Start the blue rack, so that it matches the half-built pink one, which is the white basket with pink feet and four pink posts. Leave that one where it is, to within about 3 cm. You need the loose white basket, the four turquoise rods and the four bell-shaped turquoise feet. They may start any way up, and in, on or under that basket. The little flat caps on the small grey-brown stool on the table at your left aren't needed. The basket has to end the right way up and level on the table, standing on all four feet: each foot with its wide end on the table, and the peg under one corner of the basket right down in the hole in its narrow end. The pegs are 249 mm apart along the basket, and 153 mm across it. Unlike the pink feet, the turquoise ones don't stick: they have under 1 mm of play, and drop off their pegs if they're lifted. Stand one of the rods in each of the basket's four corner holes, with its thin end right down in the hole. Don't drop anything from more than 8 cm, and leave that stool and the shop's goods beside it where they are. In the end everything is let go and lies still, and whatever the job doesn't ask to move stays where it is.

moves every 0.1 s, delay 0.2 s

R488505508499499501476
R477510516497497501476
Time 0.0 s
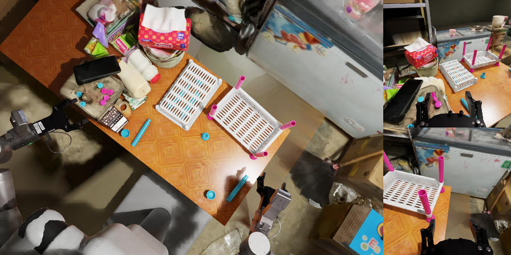C583 R574745233540556572588496453070e511741123 L409714290583525550552500414071e359716177

R469513521497496502485
R470512521497496502500
R469512521497496503500
R482506513498497502500
R481507513498497501500
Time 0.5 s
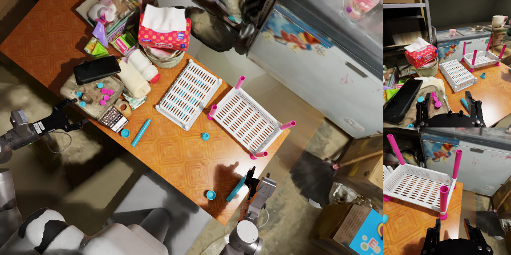C583 R562751241536561571591496458048e508742127 L409714290583525550552500414071e359716177

R476510517498497501500
R468513521497496503500
R481507513498498502500
R482506514498498501500
R477510517497497501500e501500511
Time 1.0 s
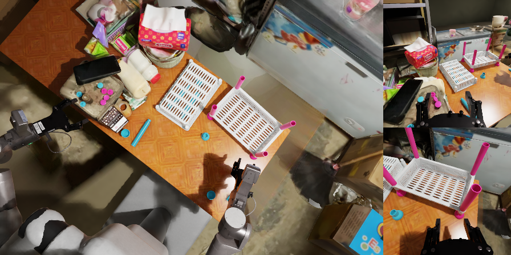C583 R550755248530565570593497463048e506742133 L409714290583525550552500414071e359716177

R469512521497496502500e500500513
R482507513498497501500
R480507513498497501500
R476510517498497501500
R468512521497496503500
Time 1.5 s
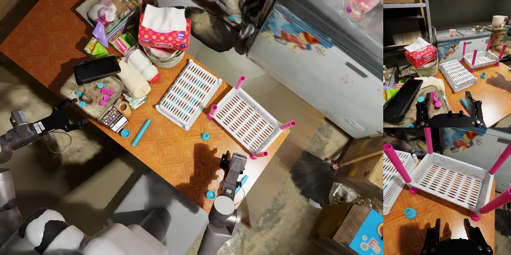C583 R540760255526569568594497467048e505743139 L409714290583525550552500414071e359716177

R482507513498498502500
R482506513498498501500e503499510
R477510516497497501500e503498514
R473511519497496501500
R481507513498498501500
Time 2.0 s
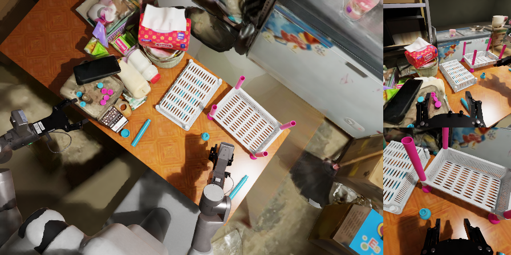C583 R529765263521572566596499471048e502742145 L409714290583525550552500414071e359716177

R484505511499498501500
R486505511499498501500e506498509
R486505510e509498509
R491504508499498499500
R492504506
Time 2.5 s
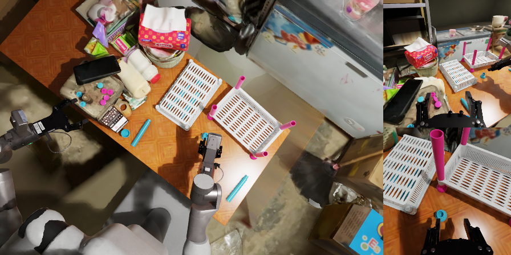C583 R519769269516575564597500475048e502741151 L409714290583525550552500414071e359716177

R493503505499499501500
R493502505
R494502504499499500500e510498505
R494502504e514498505
R497502505499499499500
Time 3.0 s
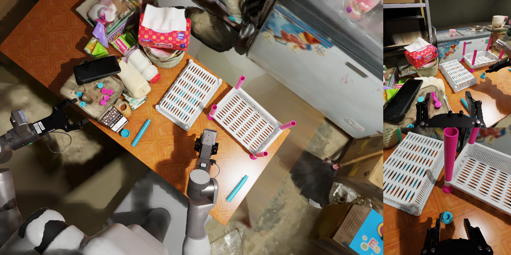C583 R515770272515576563597501477048e503741153 L409714290583525550552500414071e359716177

R498501503
hold
Re506500500
Re506500500
hold
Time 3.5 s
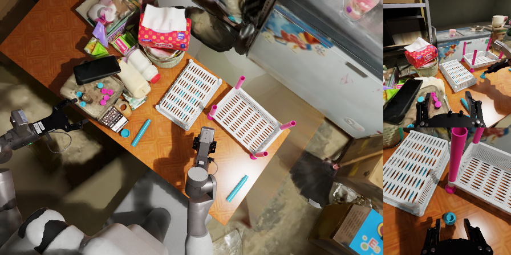C583 R513771273514577563597500478048e506740155 L409714290583525550552500414071e359716177

hold
hold
hold
hold
hold
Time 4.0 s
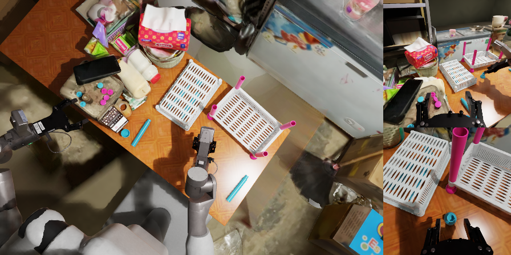C583 R513771273514577563597500478048e507740155 L409714290583525550552500414071e359716177

R499510505e508499501
R500530511e520496505
R505537509e522496505
R507522502e512497503
R503504500
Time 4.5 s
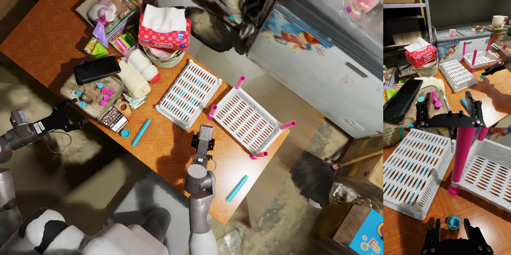C583 R513778276514576563597501478048e511739156 L409714290583525550552500414071e359716177

R499499501
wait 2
R499499500500500500494
R499500500500500500494
R499500500500500500488
R499499501500500500488e512497502
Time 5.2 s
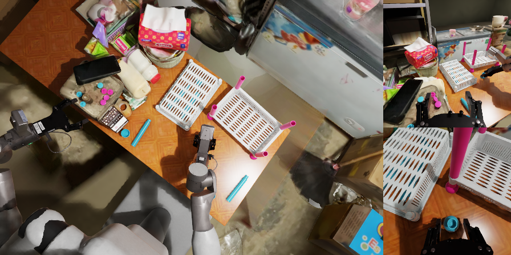C583 R514781276515577563597500478045e514739156 L409714290583525550552500414071e359716177

R499499501500500500488e512497502
R504500500500500499488
R501501499499500500488
R499501499499500501488
R499500500500500501488
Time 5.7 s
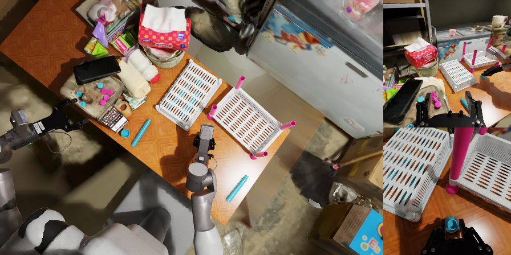C583 R514781277515577563598499478025e516738157 L409714290583525550552500414071e359716177

R500500500500500500489
R501500500500500500494
R500500500500500500494
R500500500500500500494
R500500500500500500504
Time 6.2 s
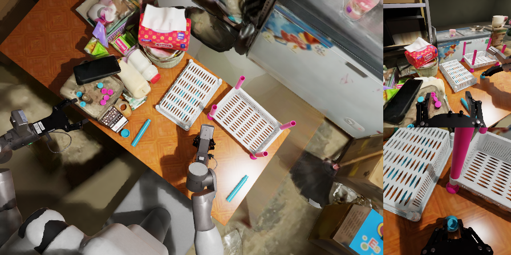C583 R514781277514577562597500478020e516738157 L409714290583525550552500414071e359716177

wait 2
R503489498
R505477496
R516478490501502500500
R524487483e521498485
R528494480500503500500e526497482
R531494481500503499500
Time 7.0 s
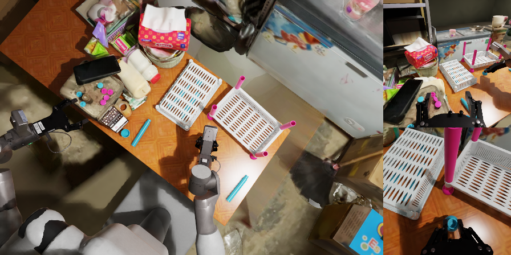C583 R517775274514577562597501477020e518738155 L409714290583525550552500414071e359716177

R528496481
R526499481500502499500
R519500486
R511505491e518494490
R509509493500501501500e519493492
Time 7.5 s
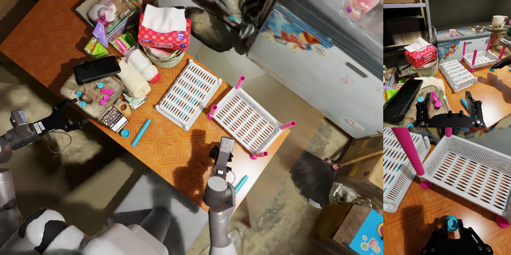C583 R531773264517577562596500473020e528737146 L409714290583525550552500414071e359716177

R510510494
R507509495
R505507496
R505507496
R504507496500501499500
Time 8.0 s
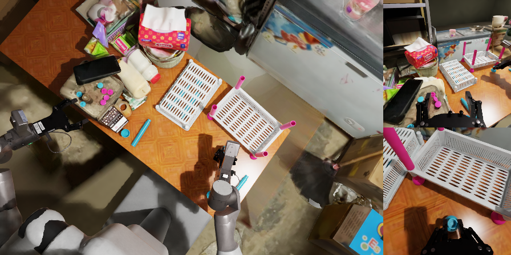C583 R535776262517577562596501472020e534735142 L409714290583525550552500414071e359716177

R504507496e510495497
R503507496e511494498
R505503498
hold
hold
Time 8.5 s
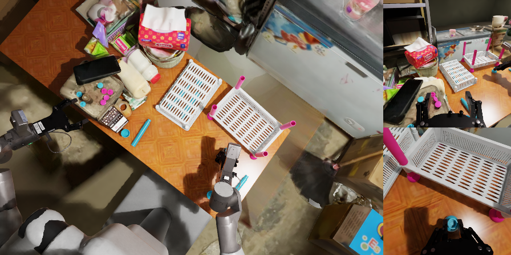C583 R537779260518577561596500471020e537733141 L409714290583525550552500414071e359716177

hold
R500501500e500500501
R500503500499500501500e500500500
R500504499e500500500
Re500500500
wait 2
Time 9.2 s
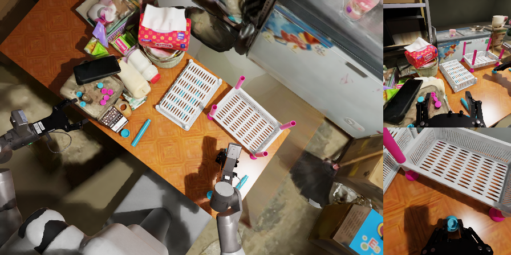C583 R537781260518577561596500471020e537733141 L409714290583525550552500414071e359716177

hold
hold
R500500500500500500527
R500501500500500500527
R500501500500500500519
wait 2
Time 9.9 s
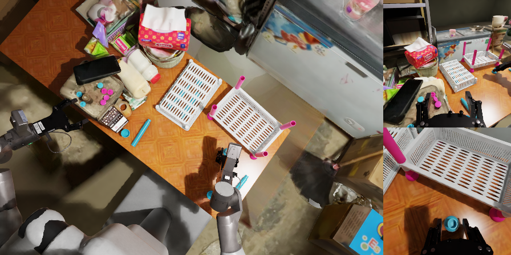C583 R537781260518577561596500471044e537733141 L409714290583525550552500414071e359716177

hold
R498490497e499501497
R496471489e495503493
R497465488e494503491
R499480494e497502495
R499495499
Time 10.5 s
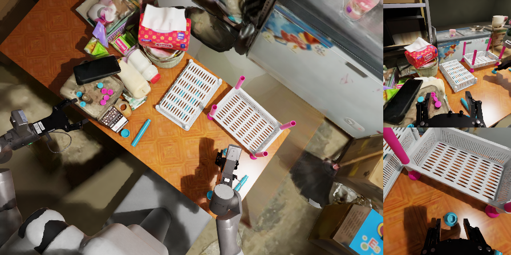C583 R536774257518578560596500472046e536734139 L409714290583525550552500414071e359716177

hold
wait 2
L502501500500501501500e498499502
L506503501498503504500e491495509
L512505501497507509500e482489519
L517508501496510514500e474483528
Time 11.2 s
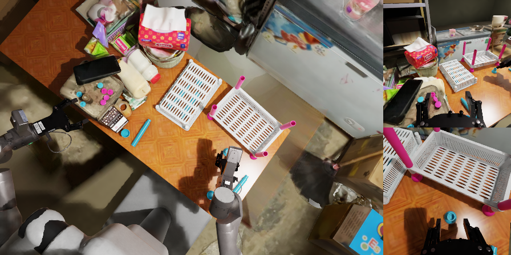C583 R536771256518577561596500471046e535734138 L410714291583526549551500414071e358715178

L521510500494513517500e471478537
L524512499494514520500e470473545
L524514499495515522500e473468550
L524516497495515523500e478465554
L523516495495514523500e484464555
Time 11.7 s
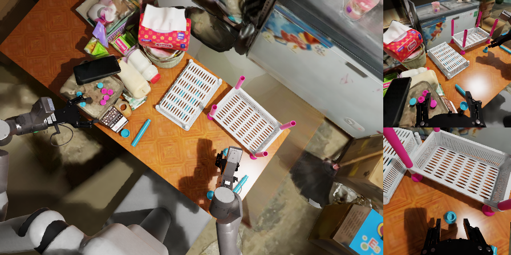C583 R536771256518577561596500471046e535734138 L419720291579553530533504406071e346705195

L522516494496514522500e491465555
L521515493498513520500e497467552
L518513493498511518500e502470546
L515511494499509515500e505475539
L511508495500507511500e506482530
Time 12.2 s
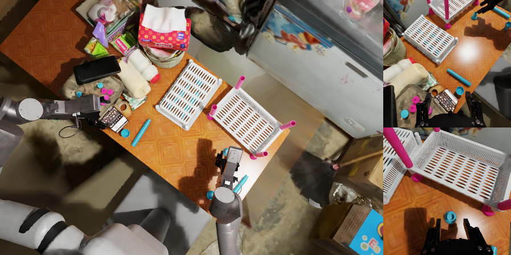C583 R536771256518577561596500471046e535734138 L429727289557582509509505401071e340689220

L506506497500504507500e505490518
L503502498500502503500e502496508
L501501498
hold
hold
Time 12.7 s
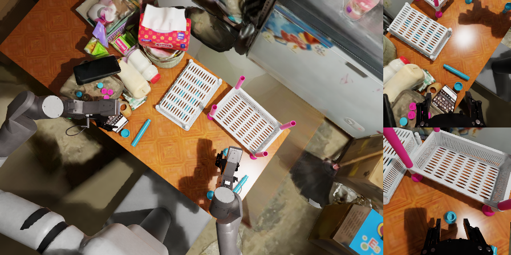C583 R536771256518577561596500471046e535734138 L433730288546589505500505400071e342681232

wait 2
L500504499500501502500e501497504
L501514497500504508500e504492513
L502526495501508514500e510485526
L502537490501513520500e516479535
L499545488503516524500e524477543
L497547485504519526500e531477546
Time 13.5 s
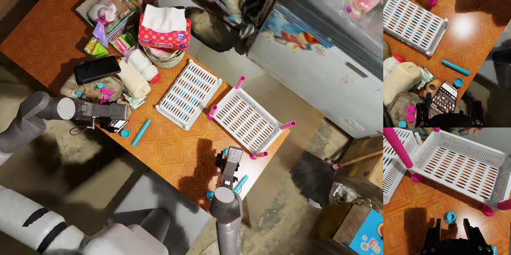C583 R536771256518577561596500471046e535734138 L433737287533594503491506401071e345678239

L496547484505521527500e539480547
L497544483505523525500e545483545
L496538486507524522500e548487540
L498532488507522518500e547492533
L499527488505520515500e543496526
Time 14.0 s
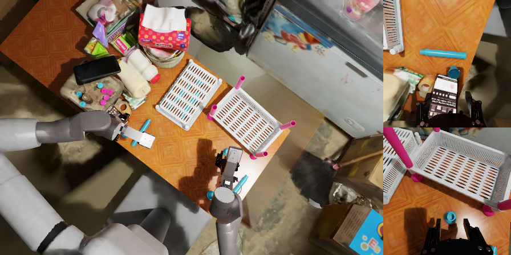C583 R536771256518577561596500471046e535734138 L431760282490599510455505411071e362668261

L500520491504516511500e535499519
L500512493502510507500e521501510
L499506497501504503500e509501504
L499502498
hold
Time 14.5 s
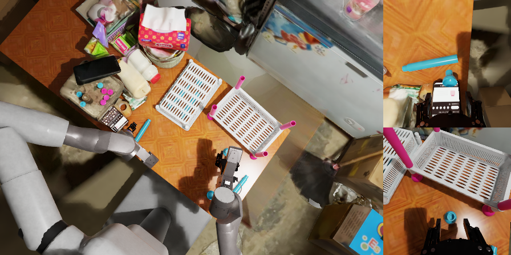C583 R536771256518577561596500471046e535734138 L431770278475594523432500427071e379666271

hold
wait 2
L499510502e499506500
L494529505e497518499
L489535505500499500500e496521499
L490521500e496511498
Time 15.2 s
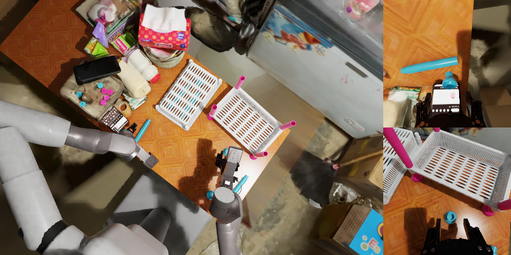C583 R536771256518577561596500471046e535734138 L431773279475594524432501427071e379667272

L496506499
hold
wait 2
L499501501500500500494
L499501500499500500494
L499500500500500500488
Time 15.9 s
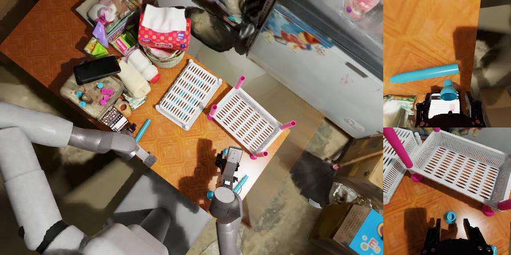C583 R536771256518577561596500471046e535734138 L429780279475594524432501426070e379672272

L499500501500500500488e505491502
L500500500500500500488e507489503
L501499502501501500488
L500500500500500500488
L499500499499500500488
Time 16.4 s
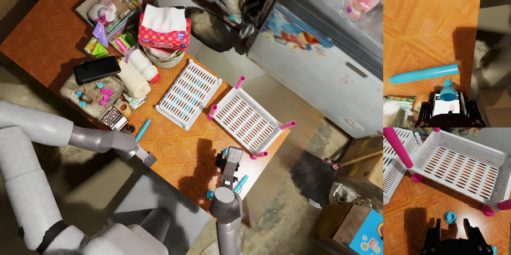C583 R536771256518577561596500471046e535734138 L429780279475594524432501427051e380670272

L500500499500500500488
L500500500500500500488
L500500499500500500488
L500500500500500500488
L500500500500500500494
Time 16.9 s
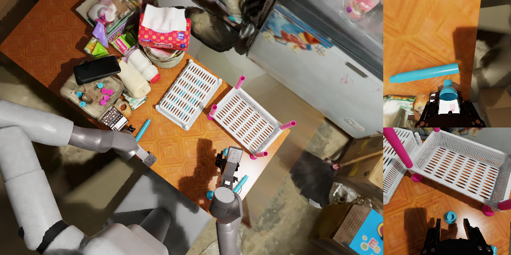C583 R536771256518577561596500471046e535734138 L428780279475594524432501426035e380670272

L500500500500500500494
R514502490e507496488 L500500500500500500494
R542504469500501501500e521486464 L500500500500500500504
R566502452e531475446
R558498457499501497500e526474455
